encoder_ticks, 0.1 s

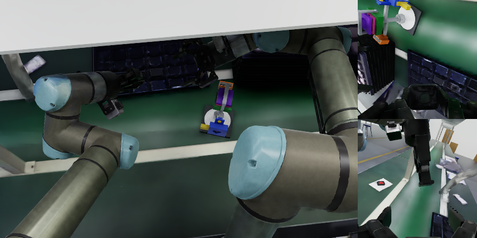R joints 74 -68 85 -66 -33 27, 584 -49 284, -13 91 -40, 93 25 27, 86. L joints 66 -88 121 -167 -105 -44, 569 83 274, 50 -50 -71, -8 78 -62, 48. Camera 72 2 1024, 43 -5 -90, -11 -99 0
2895,1274,3018,1302,1669,2353,86,2802,1045,3423,152,848,1548,48

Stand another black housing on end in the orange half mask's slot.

2971,1338,2936,1376,1694,2254,86,2802,1045,3423,152,848,1548,37
